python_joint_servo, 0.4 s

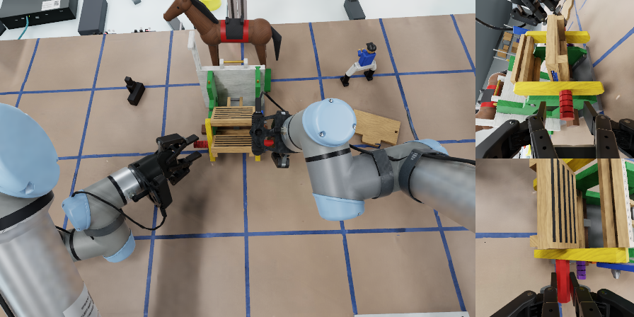R joints 103 -75 122 -162 -82 285, 522 -78 94, 35 23 -91, 94 -4 35, 18. L joints -78 -135 -138 59 31 100, 522 119 94, 61 -74 -30, -43 1 -90, 50. Camera 175 -20 791, 40 4 -91, -2 -100 -5
right.servo_j([1.797, -1.302, 2.136, -2.826, -1.425, 4.973])
right.gripper.move(0.018)
left.servo_j([-1.361, -2.348, -2.402, 1.023, 0.549, 1.748])
left.gripper.move(0.050)

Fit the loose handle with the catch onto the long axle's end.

right.servo_j([1.797, -1.302, 2.136, -2.826, -1.426, 4.973])
right.gripper.move(0.000)
left.servo_j([-1.313, -2.322, -2.454, 1.001, 0.509, 1.801])
